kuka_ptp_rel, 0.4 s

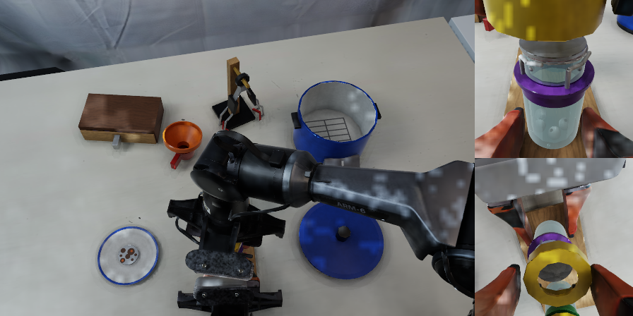R joints 54 110 -83 1 67 -105, 222 7 120, 0 1 -100, 39 92 1, 50. L joints -82 130 -40 -79 -67 3, 210 5 29, 92 -18 -34, -19 -98 0, 41. Camera -9 39 743, 50 -11 -86, -21 -98 0

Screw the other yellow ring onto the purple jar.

R: PTP_REL {A1 0.13, A2 0.23, A3 1.22, A4 -0.29, A5 -0.82, A6 -1.78}
R: GRIP(37.6)
L: PTP_REL {A1 0.00, A2 0.01, A3 -0.05, A4 -0.01, A5 0.01, A6 0.05}
L: GRIP(31.6)
